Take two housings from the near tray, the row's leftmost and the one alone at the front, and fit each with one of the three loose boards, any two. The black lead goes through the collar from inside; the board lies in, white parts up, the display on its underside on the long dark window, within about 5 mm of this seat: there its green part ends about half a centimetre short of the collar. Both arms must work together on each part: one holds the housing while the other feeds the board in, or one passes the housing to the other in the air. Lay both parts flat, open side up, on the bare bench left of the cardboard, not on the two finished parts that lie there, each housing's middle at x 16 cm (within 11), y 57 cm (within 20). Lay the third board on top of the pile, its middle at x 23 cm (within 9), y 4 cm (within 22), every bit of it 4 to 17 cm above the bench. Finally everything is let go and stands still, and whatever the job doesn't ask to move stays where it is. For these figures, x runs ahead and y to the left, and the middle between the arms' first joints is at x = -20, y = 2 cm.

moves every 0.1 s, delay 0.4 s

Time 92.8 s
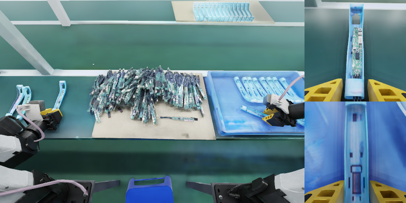C561 R623639308462591519546500589024 L389638315501544590600498500042

L500504499
L500503499
R503493502501500498490 L496488501503500502500
R507486506503500497490 L493473504506499506500
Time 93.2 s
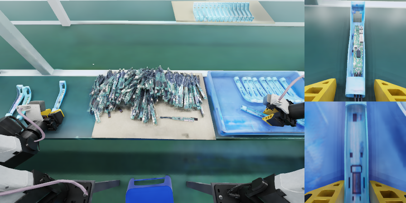C561 R623639308462591519546501589024 L389639315500544590600499500042

R509482508504500496490 L491466506508499507500
R513465514507500493490 L490452504510500509524
R516448520510500492490 L492448501509500508524
R507439518510498492490 L498451497508502508512
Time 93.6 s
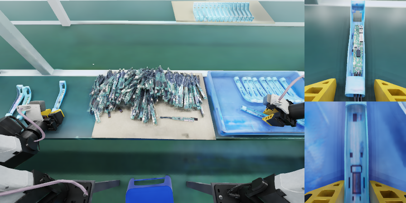C561 R623639307462591518545501589024 L389638315500544590600498501042

R497438515510496493490 L504461494506505506500
R487443510508495495490 L509472491503506504500
R477456505506493497490 L514476490503509505500
R470465499505492499490 L517477489503511506500
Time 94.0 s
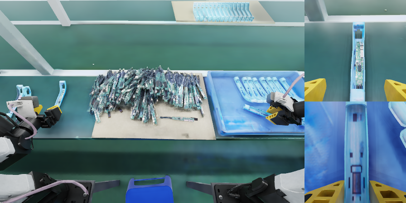C561 R624633308463591517545502589024 L388627315498540592600503501066

R465471494503491500490 L520480488503512505500
R470479494503493501490 L515482492504510506500
R468484494503492500490 L516482492505510506500
R464487493503492501490 L518485490504511505500
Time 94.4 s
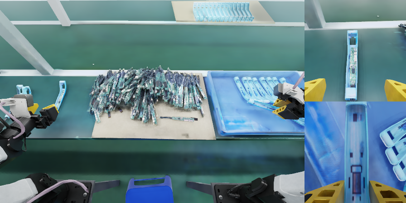C561 R618619308464592516540500592024 L393621311503542591600502496066

R456486490502490501490 L521483489504513505500
R466487493503493501490 L517484492504511505500
R465488495504493500490 L516482493505511506500
R462490495504493500490 L517481493505512506500
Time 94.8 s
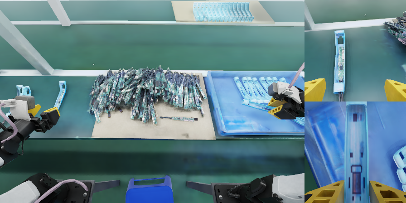C561 R609616305461591511533503594024 L398618308510543590599502488066

R455490495504492500490 L519479492506513506500
R466490498505495500490 L514477497507512506500
R466491498505495500490 L515474498508513507500
R463491498505494501490 L519473497508514507500
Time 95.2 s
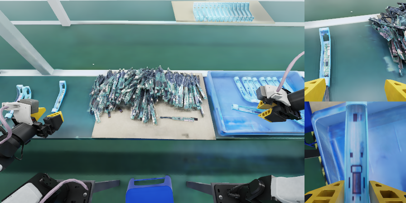C561 R595615300459591504521505598024 L406618303520547586598500478066

R456491497505492501490 L522472495509516507500
R465491499505495501490 L518473498510514507500
R464493498504496502490 L522475498510516506500
R461494497504495502490 L529478495508518505500
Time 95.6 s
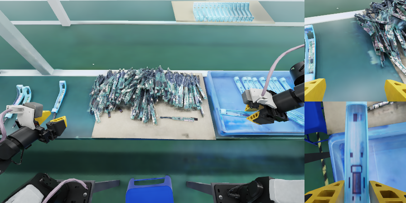C561 R585614298460591500512505599024 L411617300527548583595498470066

R454494495503494503490 L535479493508520505500
R466493497504497503490 L525479497509516505500
R466494498503497503490 L525481497509515504500
R461495498503496504490 L529484494507517503500
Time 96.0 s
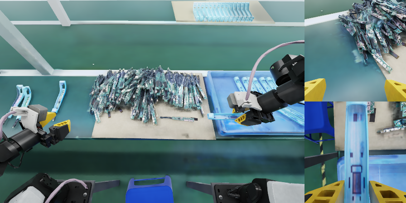C561 R573614296461592496501505600024 L419615296537549579591498458066

R454496497502495504490 L535487491505519501500
R452498497501496504490 L537488491505520501500
R452499498501497504490 L539489492504519500500
R455500498500498504490 L537492492502517500500
